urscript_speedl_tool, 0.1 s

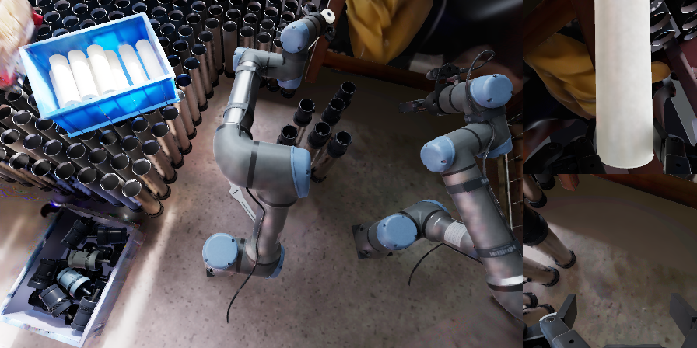R 559 803 549, -4 90 44, 99 -2 13, 87. L 283 769 885, 48 44 76, -71 -31 63, 52. Camera 931, 6 93 35, 100 -7 0

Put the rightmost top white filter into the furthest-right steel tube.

speedl(in_tool([0.000, 0.000, 0.000, 0.00, 0.00, 0.00]), a=5) # right
rq_move(1) # right
speedl(in_tool([0.035, 0.034, -0.012, 0.07, -0.10, -0.21]), a=5) # left
rq_move(221) # left
